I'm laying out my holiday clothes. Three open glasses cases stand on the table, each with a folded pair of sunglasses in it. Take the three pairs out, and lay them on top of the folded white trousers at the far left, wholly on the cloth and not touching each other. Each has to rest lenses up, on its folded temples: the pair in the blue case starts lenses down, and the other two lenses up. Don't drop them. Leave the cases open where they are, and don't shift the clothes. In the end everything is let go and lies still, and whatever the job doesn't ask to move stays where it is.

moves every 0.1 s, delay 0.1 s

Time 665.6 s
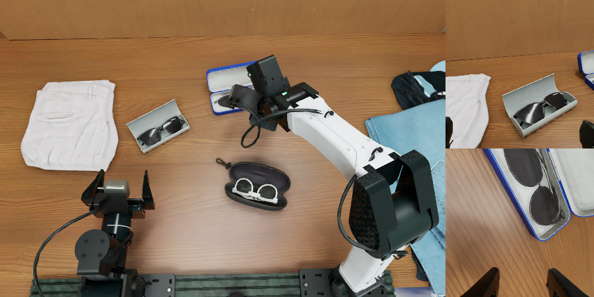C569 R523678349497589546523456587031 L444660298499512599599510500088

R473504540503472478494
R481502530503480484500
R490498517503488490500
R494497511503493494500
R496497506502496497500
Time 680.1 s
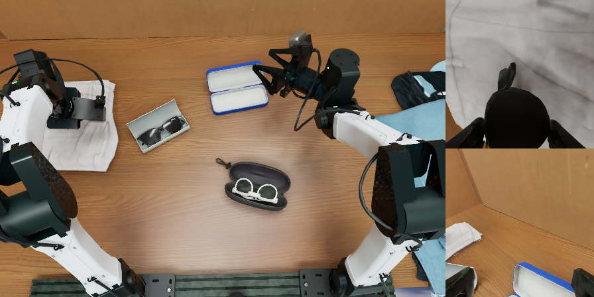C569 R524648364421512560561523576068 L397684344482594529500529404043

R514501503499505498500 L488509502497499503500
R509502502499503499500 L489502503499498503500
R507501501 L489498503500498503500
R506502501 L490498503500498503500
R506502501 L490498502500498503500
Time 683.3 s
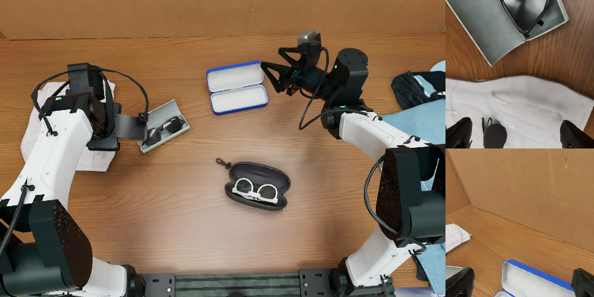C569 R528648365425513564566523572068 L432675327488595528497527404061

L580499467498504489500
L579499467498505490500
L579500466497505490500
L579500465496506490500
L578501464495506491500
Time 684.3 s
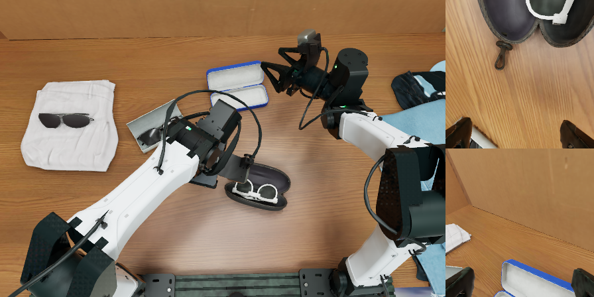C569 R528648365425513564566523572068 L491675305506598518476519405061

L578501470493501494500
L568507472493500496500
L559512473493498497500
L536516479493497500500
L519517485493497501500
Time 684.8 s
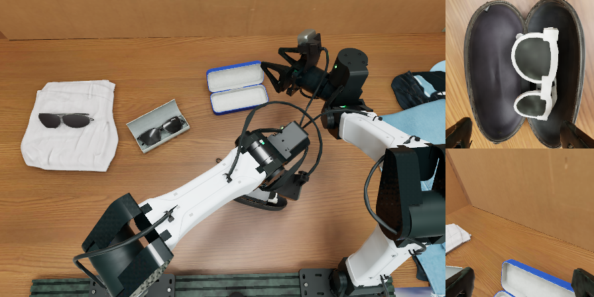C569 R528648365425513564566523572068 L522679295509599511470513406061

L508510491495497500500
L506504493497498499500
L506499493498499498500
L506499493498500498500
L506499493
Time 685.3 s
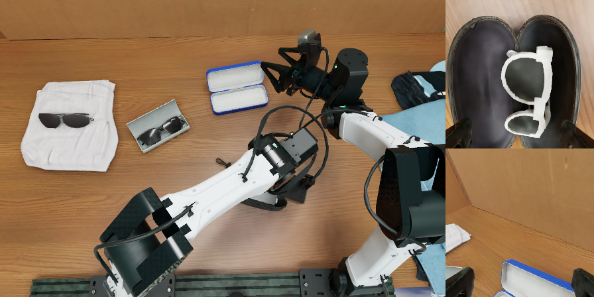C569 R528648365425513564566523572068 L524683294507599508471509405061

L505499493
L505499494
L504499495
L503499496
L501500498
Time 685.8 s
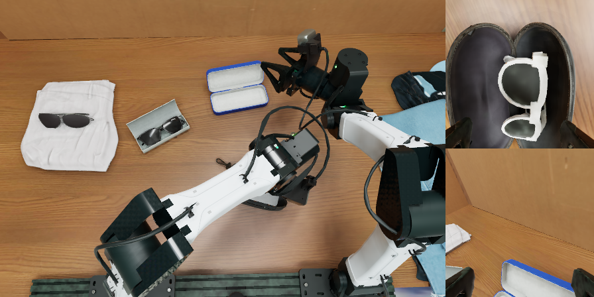C569 R528648365425513564566523572068 L525682292508599506472508404061

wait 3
L502503501
L504506501499500501500
L506511502499501502500
L508514502498501503500
L506515501498501503500
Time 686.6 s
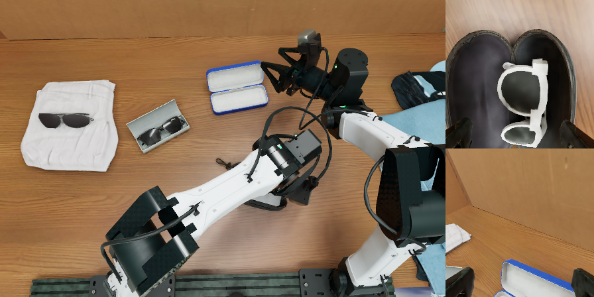C569 R528648365425513564566523572068 L526684292507600505471507404061

L504514501498501503500
L502513501498501503500
L501513501498500503500
L500513500499500503500
L500512500499500502500
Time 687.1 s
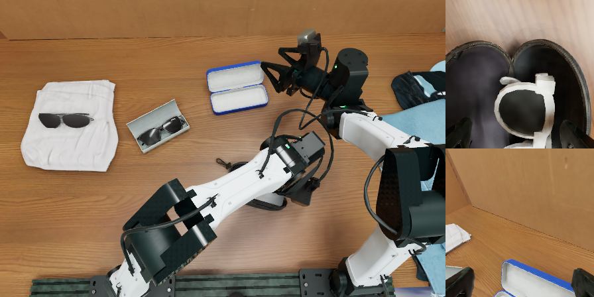C569 R528648365425513564566523572068 L528689293504600502471503404061

L500511500499500502500
L499511501499500503500
L500508501
L500505501
L500502501
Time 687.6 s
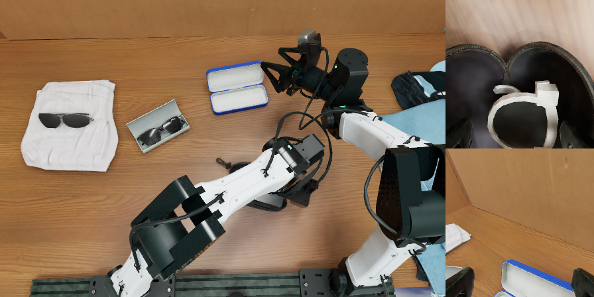C569 R528648365425513564566523572068 L528693292501600500471500404061

L500502501
L500502501
L500502501
L500502501500500500494
L499501501500500500494
L499501501500500500489
L499501501500500500489
L499501501500500500489
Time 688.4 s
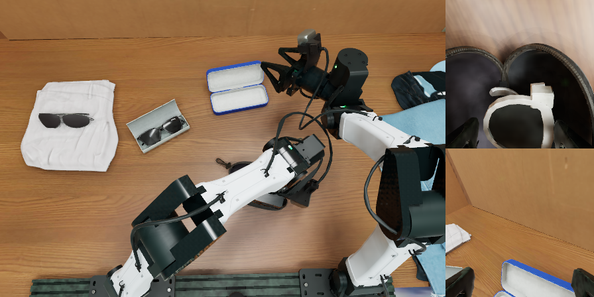C569 R528648365425513564566523572068 L528694292501600500471500404049

L499501501500500500489
L499501501500500500489
L499501501500500500494
L499501501500500500494
L499501500500501500494
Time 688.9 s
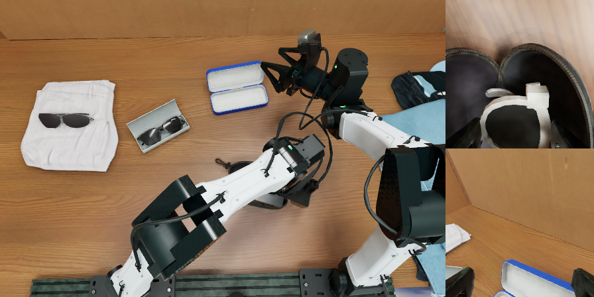C569 R528648365425513564566523572068 L528694292501600500471500404046

L499501500500501500504
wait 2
L500494500501500499500
L500488500502500498500
L500475502504500495500
L501463503506500492500
L496451506507496490500
L490445509508492488500
L471453512506482490500
L454464514502472492500
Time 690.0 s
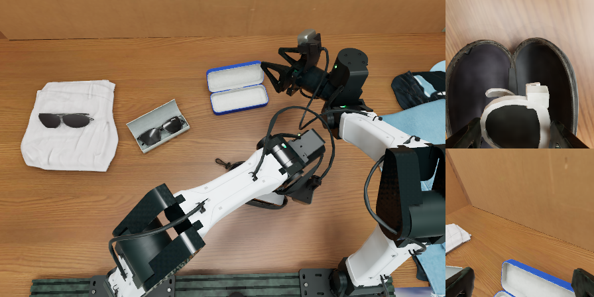C569 R528648365425513564566523572068 L527683293509599506473508404046

L435476515498459494500
L425483514496450494500
L421485514496444493500
L422486514497440492500
L422487514498438491500
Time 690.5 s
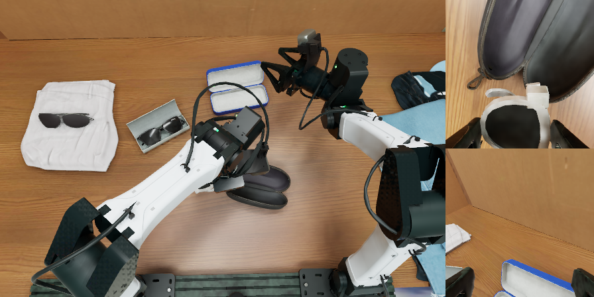C569 R528648365425513564566523572068 L502678299508599508521506402046

L422488514499436490500
L422489513499435490500
L423489513500434490500
L423490512500433490500
L423490512501433490500
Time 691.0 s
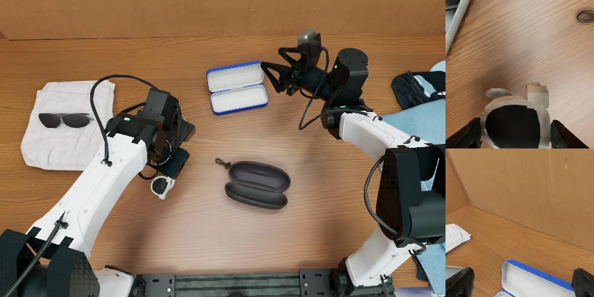C569 R528648365425513564566523572068 L464676308507599513591499459046

L423491512502434490500
L423490512503435490500
L424490514503436490500
L423489518504437490500
L422490521505439490500
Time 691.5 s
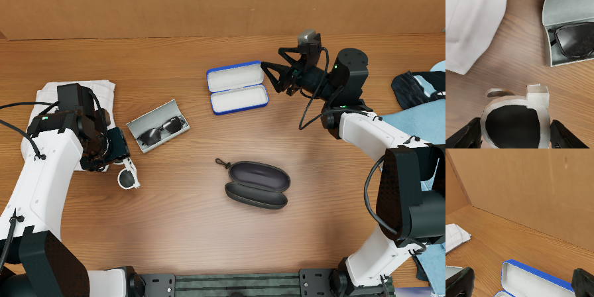C569 R528648365425513564566523572068 L431675313503598518590490543046

L421490520506441491500
L422490521507444491500
L422490521508446492500
L433495518507454492500
L444499514506461493500
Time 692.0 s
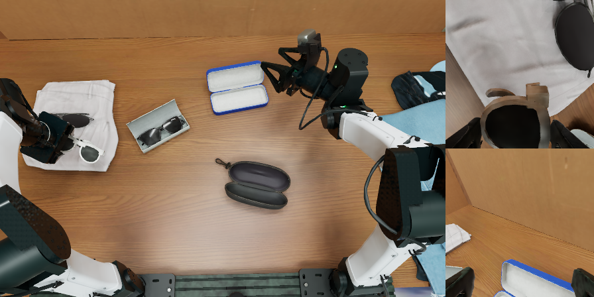C569 R528648365425513564566523572068 L398675321497597523537480591046

L460505509504471494500
L470508507502477494500
L481513504500485494500
L487517503498490495500
L492517501497493496500
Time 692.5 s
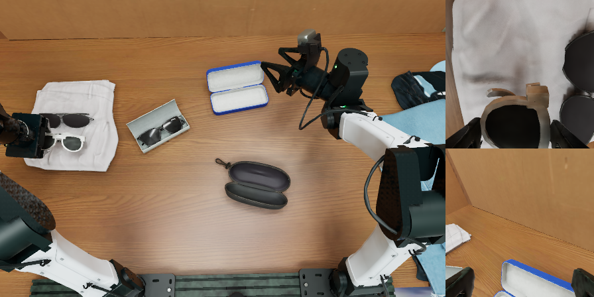C569 R528648365425513564566523572068 L384681324497598522506479597046

L494514501498495497500
L494505501500496498500
L493497502501497500500
L493494502502497500500
L493494502502497500500
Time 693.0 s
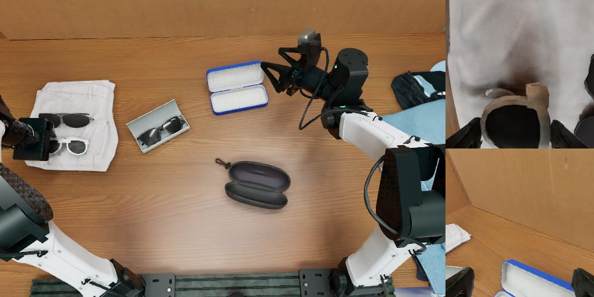C569 R528648365425513564566523572068 L385687324500598518503482598046

L493495501501497500500
L493495501501497500500
L495495500
L498497499
hold
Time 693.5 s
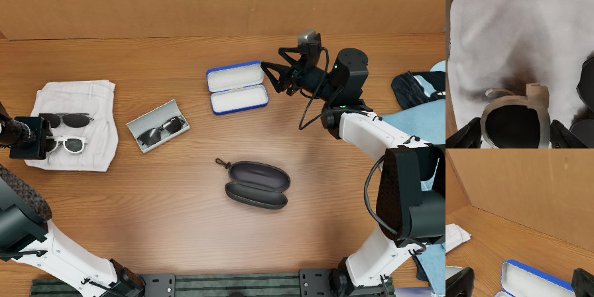C569 R528648365425513564566523572068 L383686324500598519501481598046

hold
hold
hold
L500500500500500500516
L500500500500500500516
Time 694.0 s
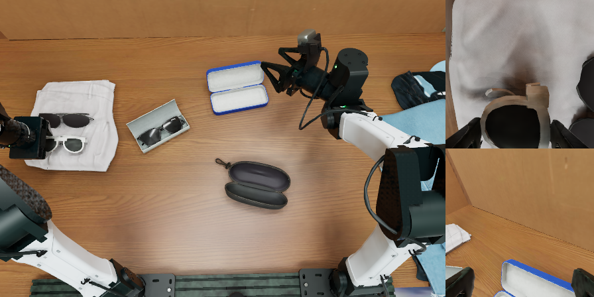C569 R528648365425513564566523572068 L383686324500598519500481598049

L500500500500500500510
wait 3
L500494499501500501500
L500487497502500502500
L503471495505503506500
L507456494508506509500
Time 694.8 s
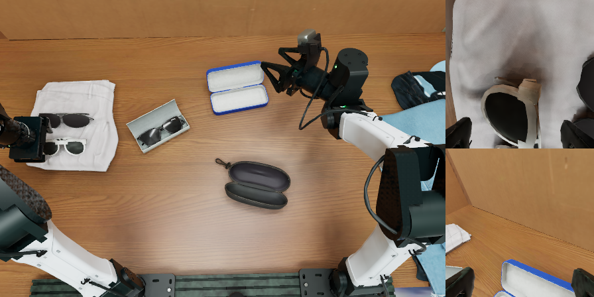C569 R528648365425513564566523572068 L383686324500598519500481598061

L526456497506523515500
L543466502503540521500
L559487506496555523494
L564501505491562525494
L560506504490565527492
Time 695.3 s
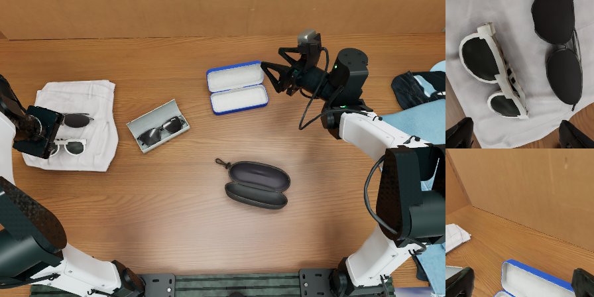C569 R528648365425513564566523572068 L394674325493596527531476592059

L557505504490566528495
L555502505491566529494
L554502505491566529500
L554502505492566529495
L553502505492566530500
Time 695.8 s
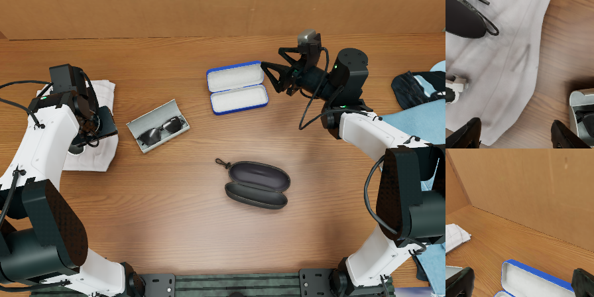C569 R528648365425513564566523572068 L422680330487596526595505530047

L553502505493565530494
L553502505493565531500
L551504504493561531495
L548506504492558531500
L534509501493545526500
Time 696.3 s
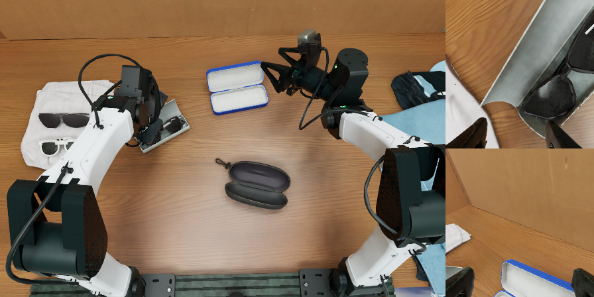C569 R528648365425513564566523572068 L445681335481592533585532458039

L522510499494534521500
L508506498496521514500
L502505496497512510500
L501505495498507507500
L501505495498505506500
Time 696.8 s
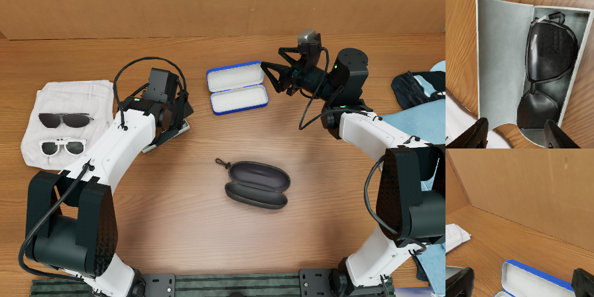C569 R528648365425513564566523572068 L454682336477590538553544428038

L502505495499504505500
L502505496499504504500
L502506495499503503500
L500504496
L500502498
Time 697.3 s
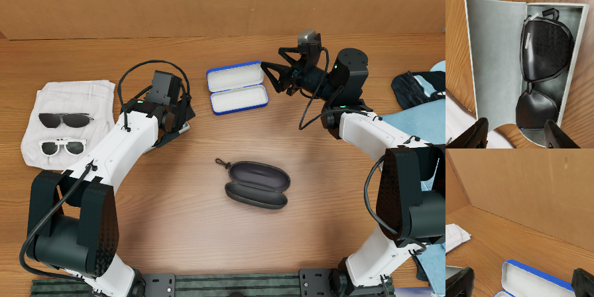C569 R528648365425513564566523572068 L454683336476589538549545425038

hold
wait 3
L502504502498500500500
L503509505497500500500
L503515507496500500500
L502515510496500500500
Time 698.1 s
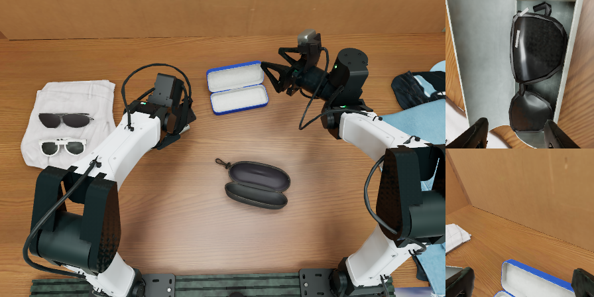C569 R528648365425513564566523572068 L454686335475590536548544424038

L502512512497500500500
L501511512497499500500
L500510511
L499508510498499500500
L499506510
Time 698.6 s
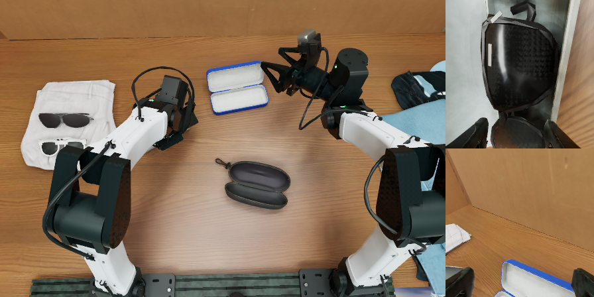C569 R528648365425513564566523572068 L455695336473592528547539420038

L499505510499499499500
L499502508
L500500508
L500498507
L500498507
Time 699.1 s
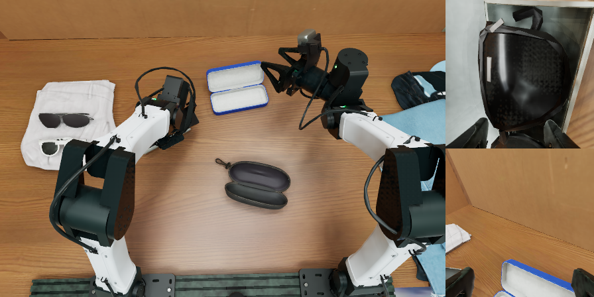C569 R528648365425513564566523572068 L455697337472592527547538420038

L500498506
L500498506
L500497505501499499494
L499497504501499499494
L498499502500499499489
L498500501500499499489
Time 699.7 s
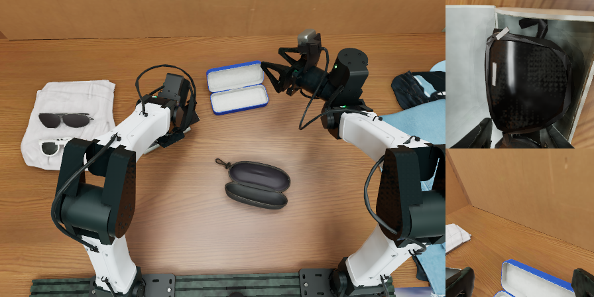C569 R528648365425513564566523572068 L455697338472592528547538420031

L499500500500499499489
L499500500500500500494
L500500500500500500494
L500500500500500500494
L500500500500500500504
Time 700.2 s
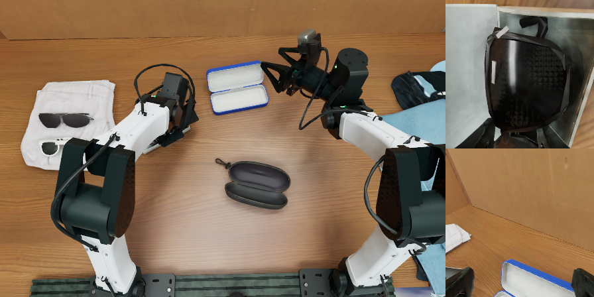C569 R528648365425513564566523572068 L455696339472592527547538420028

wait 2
L500495500501500500500
L499490501503500499500
L499482501505500499500
L499475501506500498500
L498461503510500498500
L497450504513500497500
L486450506511502498500
L475457508507504499500
L456468512502508501500
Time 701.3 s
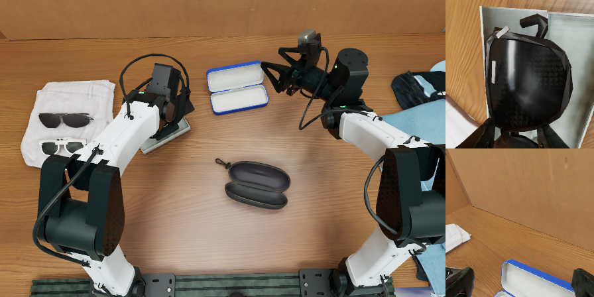C569 R528648365425513564566523572068 L452685341475590536549544425028

L445469520501512501500
L436469526501517502500
L434474528500520503500
L435484528499524505500
L437492527497527505500
